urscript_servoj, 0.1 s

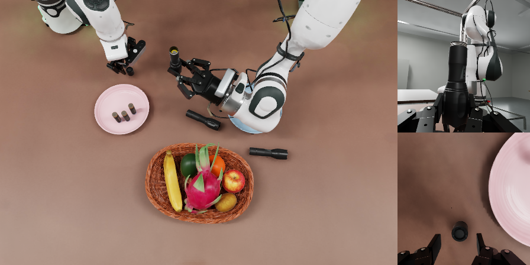R joints 85 1 -36 -161 5 161 -14, 242 -250 49, -1 1 -100, 85 -52 -2, 55. L joints -26 45 -9 -106 -101 83 148, 362 -51 243, -43 -85 32, -89 45 1, 38. Camera 856 33 1050, -33 -2 -94, 0 100 -2
servoj([1.4760, 0.0094, -0.6278, -2.8083, 0.0899, 2.8066, -0.2429]) # right
rq_move(96) # right
servoj([-0.4618, 0.7844, -0.1538, -1.8458, -1.7702, 1.4412, 2.5816]) # left
rq_move(147) # left

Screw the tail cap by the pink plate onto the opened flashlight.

servoj([1.4814, 0.0959, -0.5914, -2.7904, 0.2113, 2.8487, -0.3227]) # right
rq_move(255) # left
